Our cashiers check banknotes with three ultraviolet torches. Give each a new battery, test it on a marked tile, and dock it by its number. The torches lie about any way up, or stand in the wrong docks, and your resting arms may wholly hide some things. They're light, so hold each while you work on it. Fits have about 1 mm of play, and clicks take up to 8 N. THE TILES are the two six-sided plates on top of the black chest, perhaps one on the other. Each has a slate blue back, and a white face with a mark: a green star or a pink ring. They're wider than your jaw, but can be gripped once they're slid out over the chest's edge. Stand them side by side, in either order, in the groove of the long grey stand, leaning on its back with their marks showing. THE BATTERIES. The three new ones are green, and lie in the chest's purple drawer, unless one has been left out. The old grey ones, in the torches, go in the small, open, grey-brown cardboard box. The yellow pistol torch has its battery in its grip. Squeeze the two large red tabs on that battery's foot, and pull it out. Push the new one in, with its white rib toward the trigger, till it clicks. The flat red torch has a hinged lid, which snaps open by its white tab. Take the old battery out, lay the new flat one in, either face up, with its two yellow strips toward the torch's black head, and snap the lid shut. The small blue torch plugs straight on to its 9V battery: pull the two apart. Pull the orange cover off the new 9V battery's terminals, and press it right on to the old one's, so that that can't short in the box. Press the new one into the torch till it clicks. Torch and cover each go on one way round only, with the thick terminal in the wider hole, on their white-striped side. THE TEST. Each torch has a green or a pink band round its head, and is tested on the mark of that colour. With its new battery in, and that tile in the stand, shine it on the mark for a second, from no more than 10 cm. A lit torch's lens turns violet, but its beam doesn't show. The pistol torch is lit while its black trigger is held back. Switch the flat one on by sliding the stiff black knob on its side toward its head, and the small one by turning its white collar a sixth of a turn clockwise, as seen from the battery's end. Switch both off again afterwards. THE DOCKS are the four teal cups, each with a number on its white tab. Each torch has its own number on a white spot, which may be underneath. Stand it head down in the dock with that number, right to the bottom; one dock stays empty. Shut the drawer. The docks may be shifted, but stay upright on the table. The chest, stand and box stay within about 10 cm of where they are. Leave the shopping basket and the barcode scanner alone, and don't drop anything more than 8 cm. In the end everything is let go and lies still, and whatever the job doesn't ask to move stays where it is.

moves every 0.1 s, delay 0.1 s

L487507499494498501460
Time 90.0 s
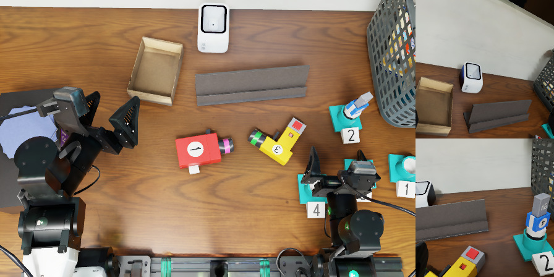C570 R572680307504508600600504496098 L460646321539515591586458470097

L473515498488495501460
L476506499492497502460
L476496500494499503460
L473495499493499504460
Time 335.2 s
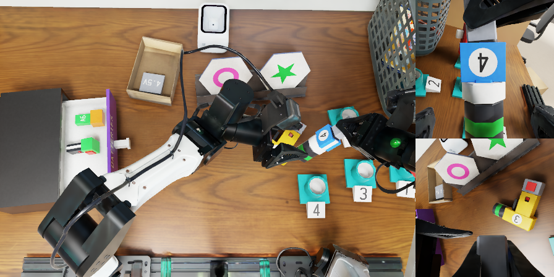C570 R568661314458570558576561480018 L551668307596527491499471404072

L512500502
L509499504
L509497504
L510497504500497500500
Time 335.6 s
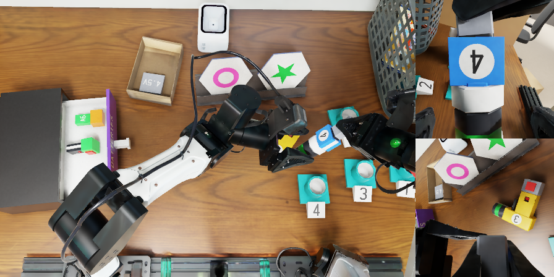C570 R568661314458570558577561480018 L555671305596525488496469405072

L511497505501497500500
L511495507501496499500
L512493508502496498500
L510491509502496498500
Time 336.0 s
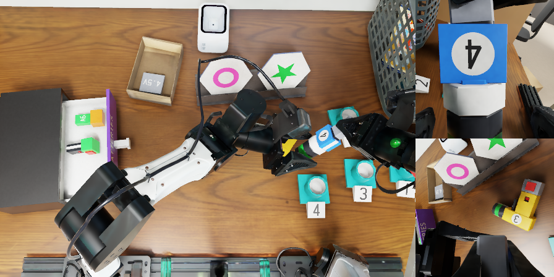C570 R568661314458570558577561480018 L557674304596526487496468405072

L507490509502497499500
L505488509502497498500
L505486509502497498500
L505487509502497498500
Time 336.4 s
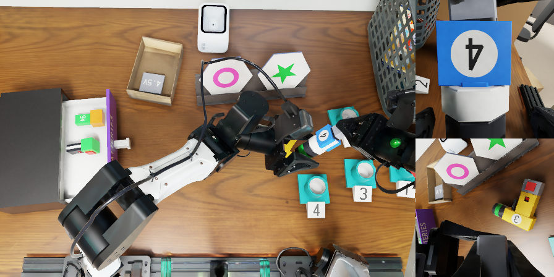C570 R568661314458570558577561480018 L558675304596526488496468405072

L504487509502497498500
L503490507501497499500
L502495504
L501497503
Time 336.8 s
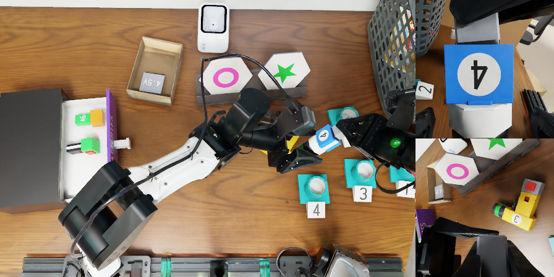C570 R568661314458570558577561480018 L559672306596525490498470405072

hold
hold
hold
hold
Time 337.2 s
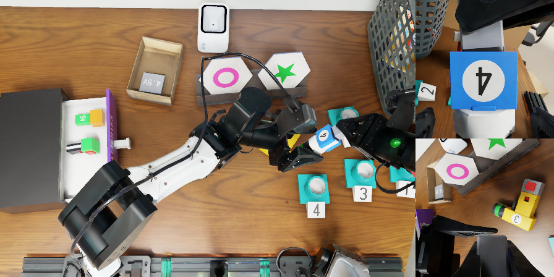C570 R568661314458570558577561480018 L560672307596525491499470405072

L500500499500501500460
L500500499500501500460
L500499499500501500460
L500500499500501500461
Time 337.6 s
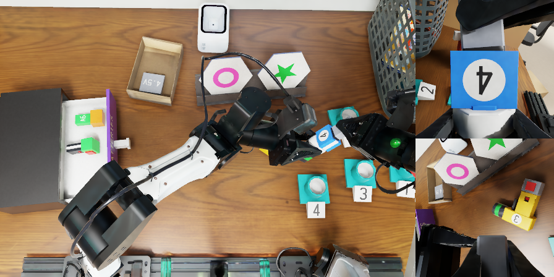C570 R568661314459570558577561480018 L560672306596526491499470405039

L500499499501501500461
L500500499501501500461
L499500499
L500499499
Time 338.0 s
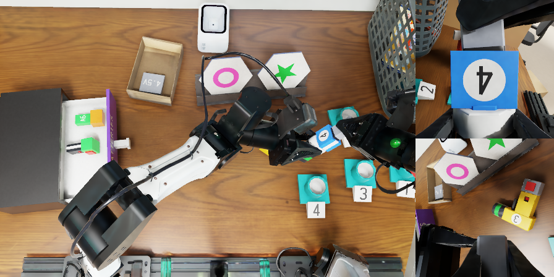C570 R568661314459571558577561480018 L560672306596526491499469405039

L500499499
L499500499
R502497502 L499502499500500500490
R505494503502501499490 L499504499
R507491505503501498490 L498506498498500501490
R509489506503502497490 L498509498
R511486507504502497490 L498511498497500502490
R513483509505502496490 L497513498497500503490
R515481510506503495490 L496516498496500503490
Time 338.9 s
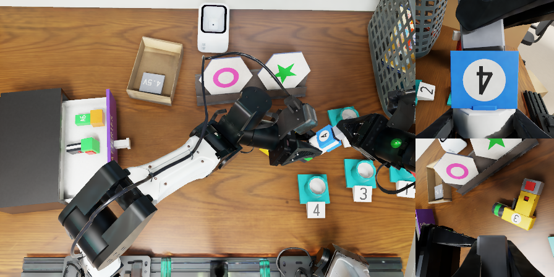C570 R568661313459571557577561480018 L560671306596526491499470405039

R517479513507503495490 L496519497496500504490
R518477513508504494490 L495522496495501505490
R520476514509504493490 L495525495494501505490
R522475515508504493490 L494526494494501506490
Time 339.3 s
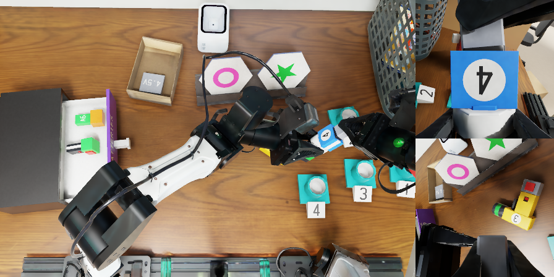C570 R569659313459571558577561480018 L560670306596525491498470404039

R523474515508504494490 L494528494494501506490
R524474516508504494490 L493529494494501506490
R525475516508505494490 L492531493494501506490
R526473516508505493490 L492532493494501507490
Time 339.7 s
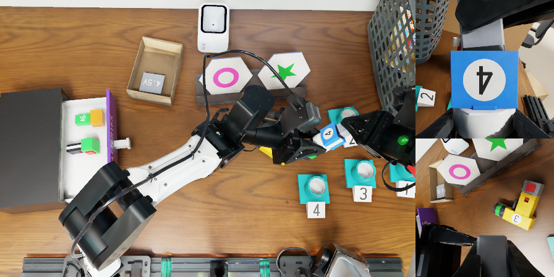C570 R570658314458570557577561481018 L561669307597524491499471404039

R526473516509506493490 L491533493494502507490
R525474516509506493490 L490534493494502507490
R525476515509506492490 L490535492494502507490
R524477515509506492490 L490536492493502507490
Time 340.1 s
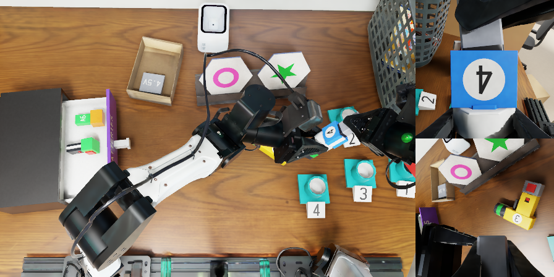C570 R570657314457570556576562481018 L562668307597523492499471404039

R524477515509506492490 L489537492493502507490
R524477515509506492490 L489537491493502508490
R524478514509506492490 L489538491493502508490
R524478514509506492490 L489537491493502508490
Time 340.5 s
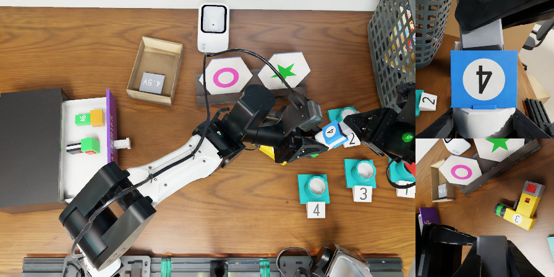C570 R570656314457570556577562482018 L562667307597523492499472404039

R524478514509506492490 L489537491493502508490
R520483512507506493490 L490531492494502506490
R516488510506505494490 L491526493496502505490
R512493508505505495490 L492521494497502504490
R508498506504504496490 L493516494498502503490
R508498505504504496490 L493516494498502503490
R505502504501504497490 L493516493497502503490
R502506502500503498490 L493516493497502503490
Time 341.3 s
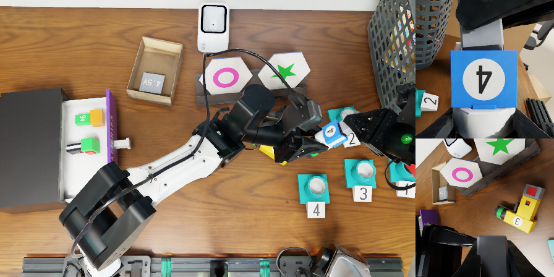C570 R570656314458569559577562482018 L562667307597523493499473404039

R501508501499502498490 L493516493497502503490
R502507501499502498490 L494515493497502503490
R500507501498501498490 L495511494497502502490
R497507501499500499490 L496507495498502501490
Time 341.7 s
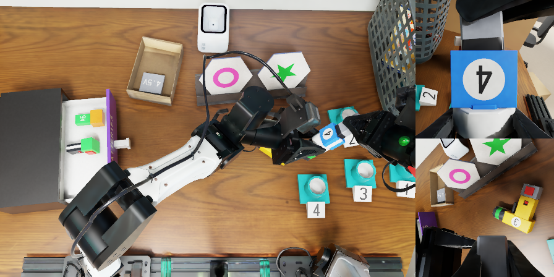C570 R570658314459569559576562480018 L561670307597525492499471404039

R496508499498500499490 L498503498
R496509498498500500490 L498501501
R497507499 L499499502
R497506500 L500498502
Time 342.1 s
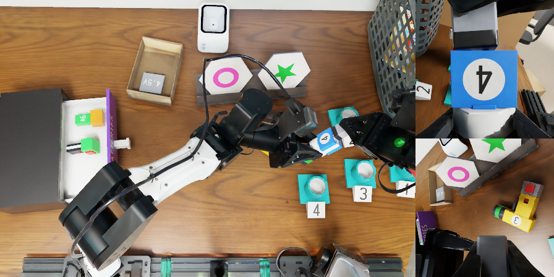C570 R569659314459570559576562480018 L560672305596526489497469405039

R498505500 L500497503
R498505500 L500497502
R498505500 L500497502
R498505500 L500498502
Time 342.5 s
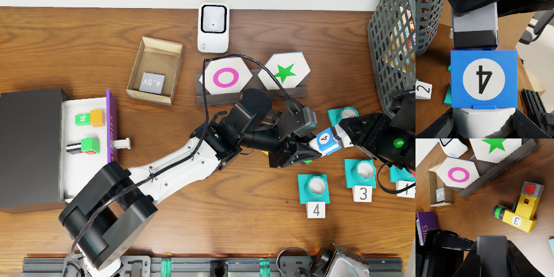C570 R569660314459570559576562480018 L560672305596526489498469405039

R498505499 L501498502
R499504499 L501497501
R499504499 L501497501
R499503499 L501497501
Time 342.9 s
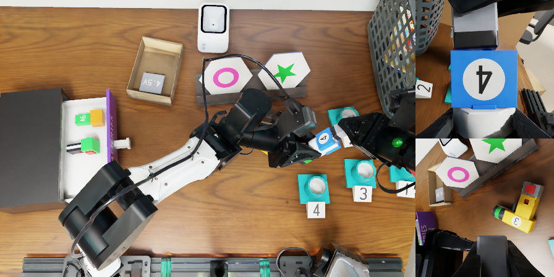C570 R569660314459570559576561480018 L560673305596526489498469405039

R499503499 L501497501
R499503499 L501496501
R499502499 L501496501
R503498501500500499490 L501500501500499500490
R506494503502501498490 L500504501499499501490
R509490506504501497490 L499507500498499502490
R512486507505502496490 L498511500497500503490
R514482508506503495490 L498514499496500503490
R516479510507503494490 L497518499496500504490
R519475511508504493490 L496521498495500505490
R521473512509504493490 L496525497494500506490
R521472511510504492490 L495528497493500507490
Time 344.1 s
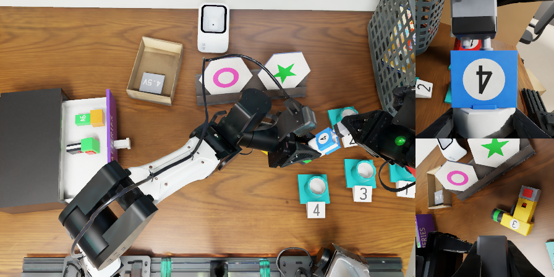C570 R571658315462570561578560480018 L560673305596526489498469405039

R520474511509504493490 L494530496492500507490
R517477510508503493490 L494529496493500507490
R517477509507502494490 L494526496493500506490
R517478509507502495490 L495524497494500506490
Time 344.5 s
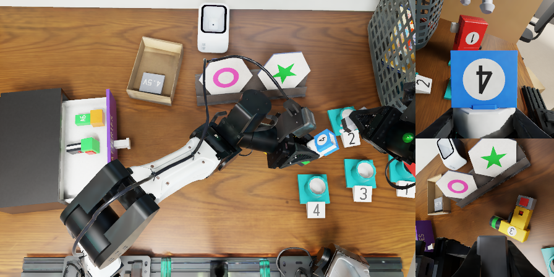C570 R573655316465569564579558480018 L559675305595528489498467405039

R516479508506502495490 L495523497494500506490
R515479508506501496490 L495522497494500505490
R515478508506501496490 L495521497495500505490
R515478508506501496490 L496518497495500504490
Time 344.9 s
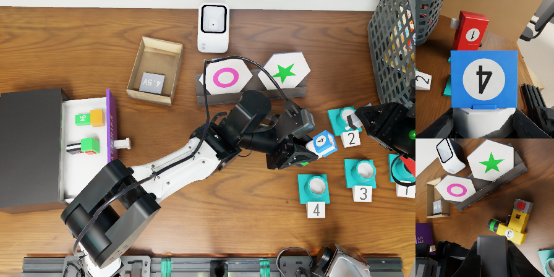C570 R575653317466569564579557480018 L559677305595529489499466406039

R511480507506501497490 L498510498497500503490
R510482506506500497490 L499504499
R509483505506500497490
R508483506506500497490
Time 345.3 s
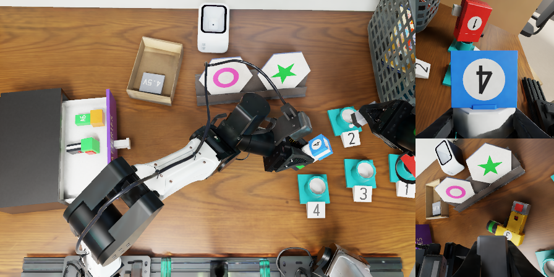C570 R577652318467569564580557480018 L558681304594532488501463407039

R508483506507501497490
R508483506506501498490
R506486504505500498490
R503490503504500499490
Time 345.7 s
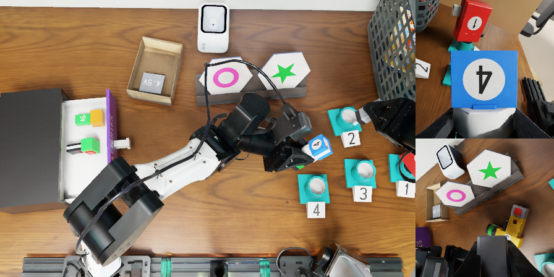C570 R578649318469568567580556481018 L558681304594532488501463407039

R501496502
hold
hold
hold
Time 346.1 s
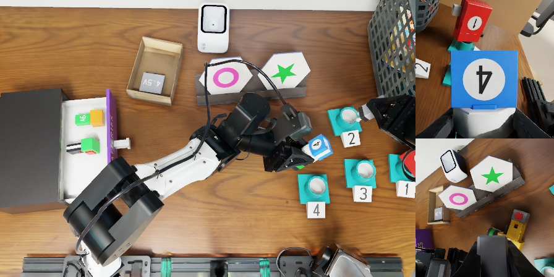C570 R579648319469566568581556482018 L558681304594532488501463407039

R490506494494503502490 L486506497500497505490
R480513488487506504490 L473512493500494510490
R481513487487507504490 L475506495502493508490
R481513485486509503490 L475495499507492507490
R480516482484511503490 L470495499508491509490
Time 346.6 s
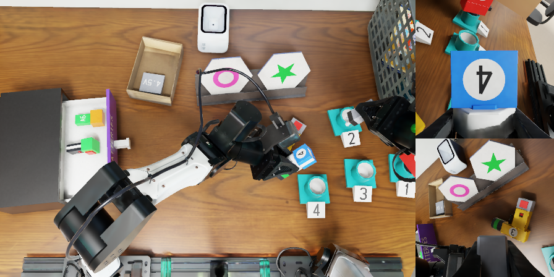C570 R573650317467571562578558476018 L551689301590543489510457410039

R481517482484511503490 L469499499508492510490
R482519481483513504490 L468501500509491511490
R481522480481513504490 L466504500508491512490
R482522481482513504490 L468504500508491511490
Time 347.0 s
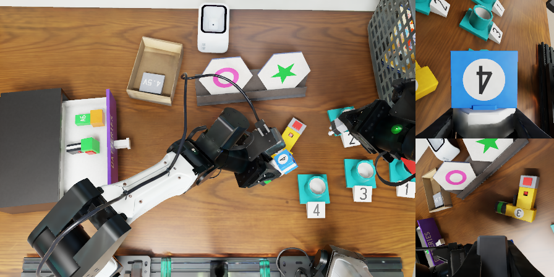C570 R565653313467578553574557463018 L540692298583556496523459412039

R482524481481513503490 L468504501508491511490
R481527479480514503490 L465506499508491513490
R483527480482513503490 L467506500507491512490
R484530480481513502490 L467506501508491512490
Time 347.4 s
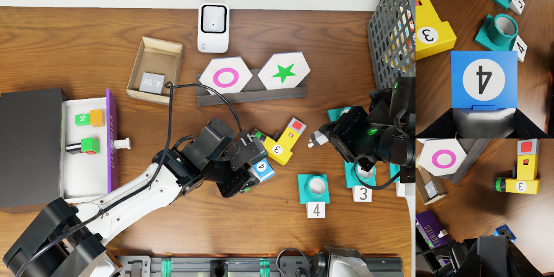C570 R557658308466584542567553448018 L528697295573568503537464414039

R482532479480513502490 L464508501507491514490
R483530480482512502490 L466508500507492513490
R484535480481513502490 L467508502507491513490
R483539480481513502490 L465509501507491514490
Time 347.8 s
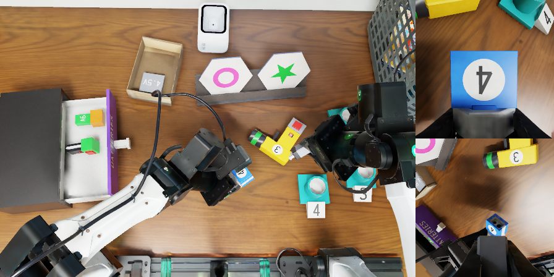C570 R549665303464588530560546435018 L517702293561579509549472417039

R483539482482512502490 L465509500506491514490
R483540483482512501490 L466509501506491513490
R483542483482512501490 L466508502506491513490
R483546481482511501490 L465510501505490514490
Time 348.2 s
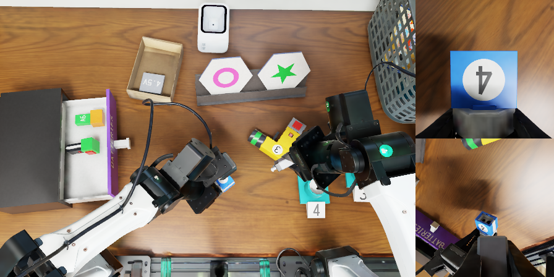C570 R542675299462590519552538424018 L506706290548587514558481421039

R490536484485509500490 L474505503505492510490
R489535483485509501490 L475506503505492510490
R485538483485508502490 L473507502505492511490
R481545478482508502490 L468511500505491513490
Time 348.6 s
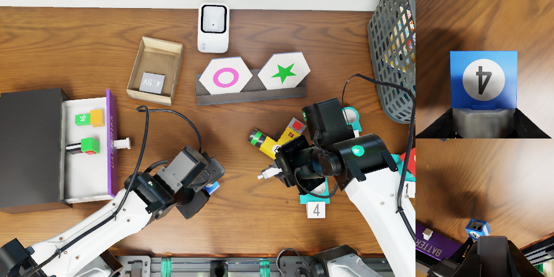C570 R537685296461591511545530416018 L498710288536592517565488425039

R487535480484507501490 L475507502505493510490
R487534480485508501490 L484509504505495506490
R485537481485508502490 L490512505505496504490
R482544476482508502490 L492517505504497503490
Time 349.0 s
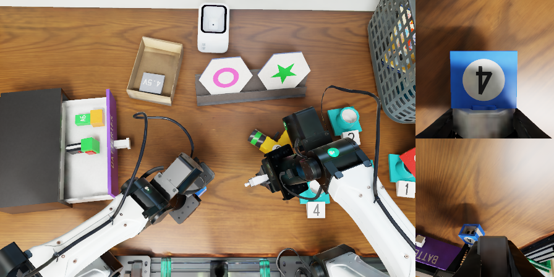C570 R531695294457590503539522411018 L491715287526595519570495428039

R489535477483507500490 L493513505503497503490
R489534477484507501490 L494511504503498503490
R487534480485507501490 L497509505503498502490
R488538477484506501490 L498509505503498502490
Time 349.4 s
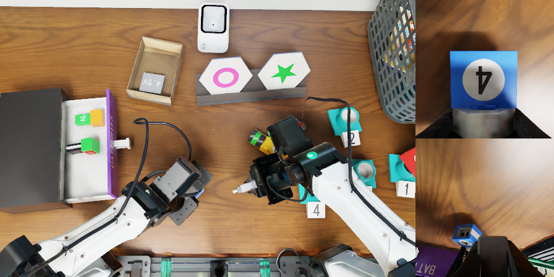C570 R526705291453588496533513406018 L490719287525595520571496429039

R492530478485505499490 L497507504503498502490
R497526481489504499490 L497503504503499501490
R499524484492503498490 L498501504503499501490
R502525484493502497490 L498500504503499501490
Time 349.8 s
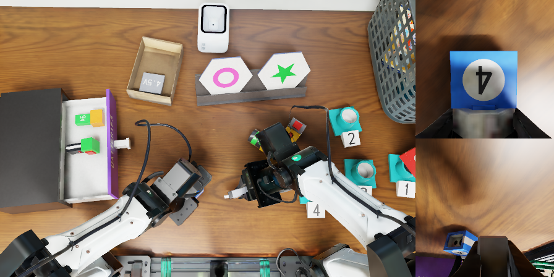C570 R522713289450586490529505404018 L490721287525595521571497430039

R503523484493501497490 L498500504503499502490
R504520485494501497490 L498500504503499502490
R504515485495500497490 L498500503
R505515485495500497490 L499500502
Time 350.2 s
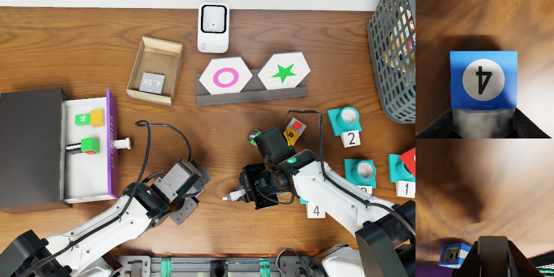C570 R521718288450586489527503404018 L489721288524595522572498430039

R504516486496500497490
R505518486495500497490
R505518485495500497490
R505514486495500497490
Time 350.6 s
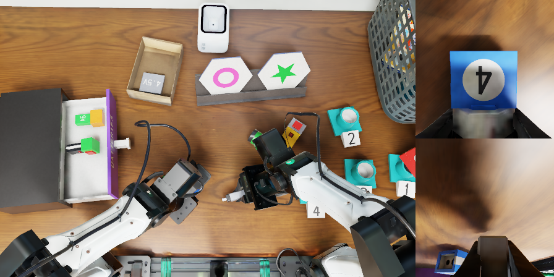C570 R521720288450586489527503404018 L489721288523594524572500431039

R505511486495500497490
R505509487496500497490
R505509487496500497490
R505509487496500497490
R505509487496500497490
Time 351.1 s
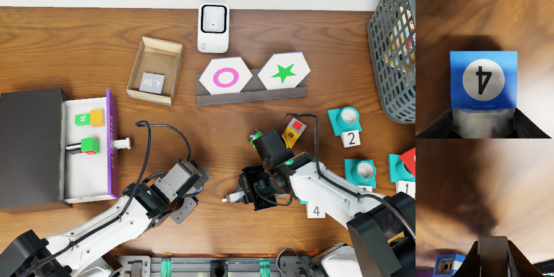C570 R521722287450586488527502404018 L489721288523594524572500431039

R504507489497500497490
R503504494
R502502498
R502501499
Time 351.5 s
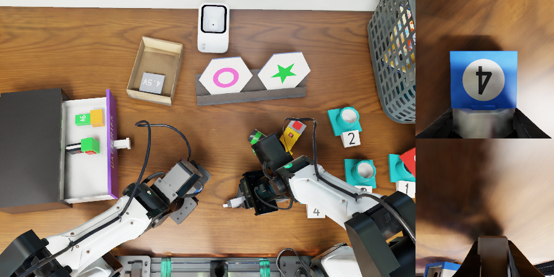C570 R522723285451586485527499404018 L489721288523594524572500431039

R502501500
R502501500
hold
hold
hold
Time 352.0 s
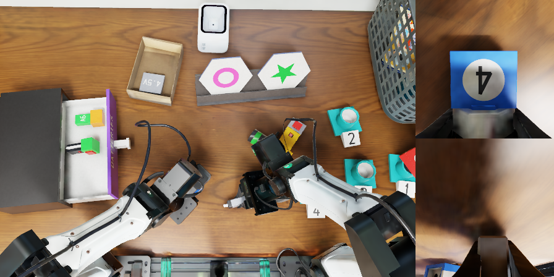C570 R522723285452586486527499404018 L489721288523594524572500431039

hold
R500500500500500500523 L500500500499500499521
R500500500500499500523 L500500500499500499521
R500500500500500500517 L500500500500500500518
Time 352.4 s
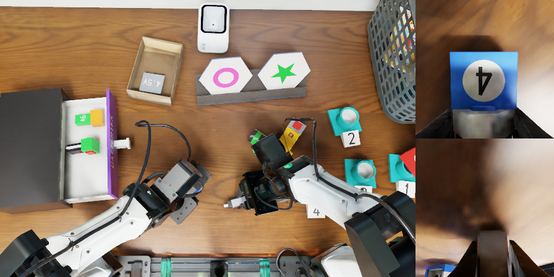C570 R522723285452587486527499404031 L489721288523594524572500431050

hold
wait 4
R505489502 L496486496
R511479503 L492472493
R513467510503499502500 L487458502501503499500
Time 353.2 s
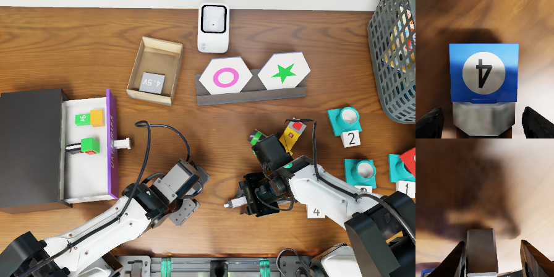C570 R524723282454587482527494404039 L487721286520596521572500431059

R511458521508499504500 L487450516503506498500
R505468521508498505500 L483458527503510499500
R500481517508498505500 L481467531502514500500
R497489511506498504500 L479474531501517502500
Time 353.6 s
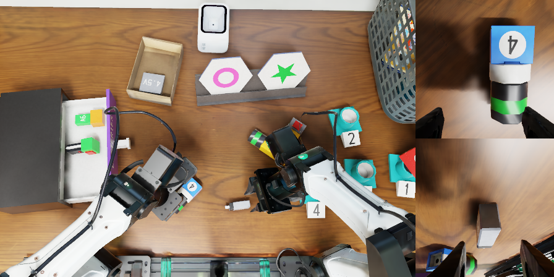C570 R529715284455587482527494404039 L479709289519596520572500431059

R497491508504499503500 L488482522501516501500
R497491508504500503500 L488482522501516501500
R497491508504500503500 L483480524499516502500
R497491508503501503500 L478477531500516503500
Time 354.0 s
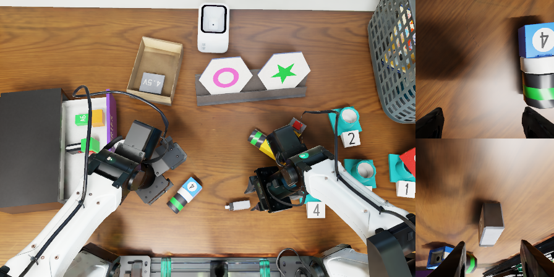C570 R529715285454587483528496404039 L472704296517597515564500424059

R497493506502501502500 L486482524502514501500
R498496503 L485484524502515502500
L480485526500515502500
L474484532499516503500
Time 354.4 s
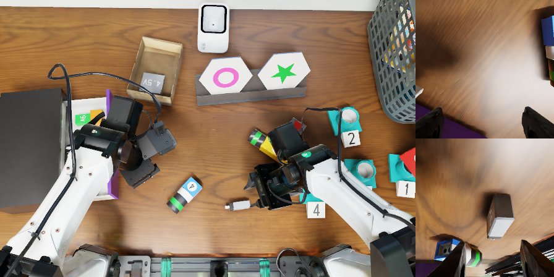C570 R528713286452587485528499404039 L465700304515598511556501417059

L483486525501514502500
L482488524501515502500
L478489526500515503500
L471489533499515504500
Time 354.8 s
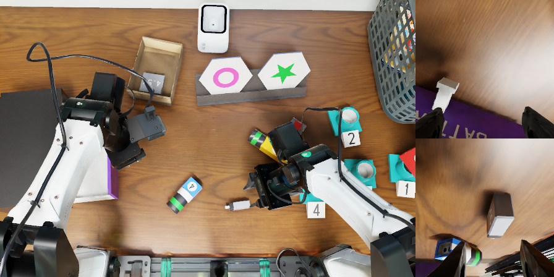C570 R528713286452587485528499404039 L458697312513599508546501411059

L479491524500512503500
L477493524501513504500
L473494526500514505500
L467496533499514506500
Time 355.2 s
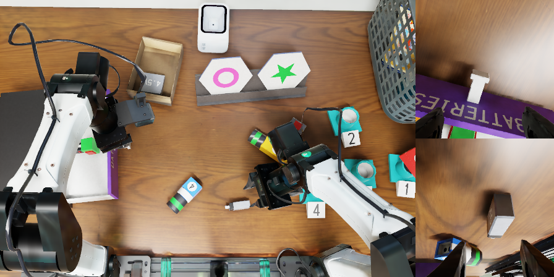C570 R528713286452587485528499404039 L451696321511599505537500407059

L474497523499512506500
L474497523500512506500
L473496524499513506500
L470498527499512506500
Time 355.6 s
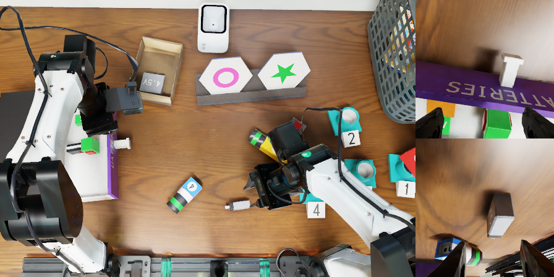C570 R528713286452587485528499404039 L443696329507600502527500404059

L473500522498511505500
L482498513499509504500
L486501510500507503500
L488505508500506503500
